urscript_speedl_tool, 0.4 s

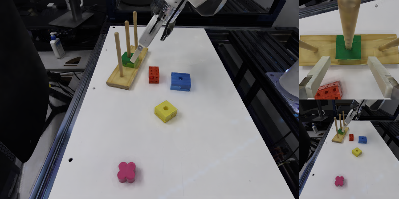R -37 342 578, -47 87 14, 26 -1 96, 78. Camera 416, 2 72 69, 100 -3 0

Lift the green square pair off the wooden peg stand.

speedl(in_tool([-0.001, 0.001, 0.004, 0.00, 0.00, 0.00]), a=5)
rq_move(0)
